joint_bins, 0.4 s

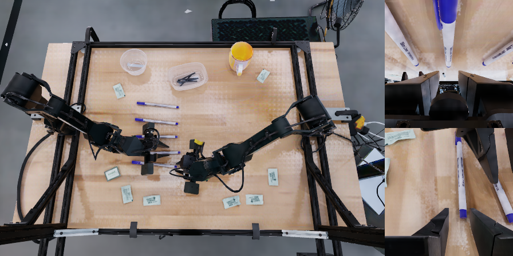R joints 25 122 68 11 22 21, -150 38 28, 8 76 -64, 99 -11 0, 20. L joints -21 99 29 30 -19 -14, -93 86 32, 3 -80 -59, 100 3 1, 23. Camera -309 -17 972, 31 1 -95, 1 -100 -1

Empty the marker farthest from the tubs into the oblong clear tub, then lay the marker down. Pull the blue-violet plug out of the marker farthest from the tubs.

128 128 129 128 128 128 66 112 125 135 108 131 126 78
